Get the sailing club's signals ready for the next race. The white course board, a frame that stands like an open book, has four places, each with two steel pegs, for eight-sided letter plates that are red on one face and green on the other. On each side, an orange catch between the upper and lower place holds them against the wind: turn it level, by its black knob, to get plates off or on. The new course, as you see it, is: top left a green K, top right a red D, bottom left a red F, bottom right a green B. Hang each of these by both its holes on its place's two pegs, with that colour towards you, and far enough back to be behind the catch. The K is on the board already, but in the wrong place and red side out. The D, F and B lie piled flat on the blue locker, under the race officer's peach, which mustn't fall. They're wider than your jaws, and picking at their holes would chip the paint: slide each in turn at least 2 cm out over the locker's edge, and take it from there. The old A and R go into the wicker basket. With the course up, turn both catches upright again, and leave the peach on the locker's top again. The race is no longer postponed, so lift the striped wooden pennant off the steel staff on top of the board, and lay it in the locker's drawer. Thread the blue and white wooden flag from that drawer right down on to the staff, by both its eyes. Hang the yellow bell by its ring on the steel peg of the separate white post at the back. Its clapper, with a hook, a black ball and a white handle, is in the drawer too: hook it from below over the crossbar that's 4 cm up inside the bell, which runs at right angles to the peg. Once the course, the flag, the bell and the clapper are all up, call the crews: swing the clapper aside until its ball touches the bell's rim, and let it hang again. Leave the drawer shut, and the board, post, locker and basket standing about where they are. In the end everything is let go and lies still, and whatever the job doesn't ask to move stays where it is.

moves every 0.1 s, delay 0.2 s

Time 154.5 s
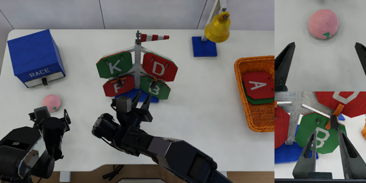C569 R513723335541512590585459467034 L428746323474557578595499532095

R492505501498490494500
R492499500498488493500
R493497500498487491500
R491496499499483487500
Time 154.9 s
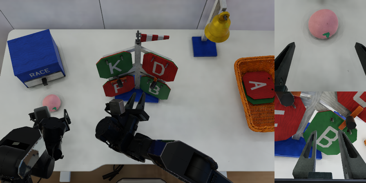C569 R507727336528513595582446483034 L428746323474557578595499532095

R488495499499479483500
R486498499499475481500
R483500500498474479500
R486497501500476480500
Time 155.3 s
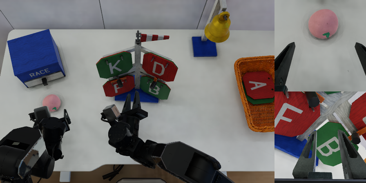C569 R501726336503512599569428507034 L428746323474557578595499532095

R488493500502477481500
R492489505504483486500
R495488511506489490500
R496493520504496495500
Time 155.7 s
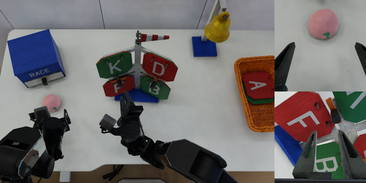C569 R493726335472515595539412525034 L428746323474557578595499532095

R495499526
R494503526
R495506523
R498503514
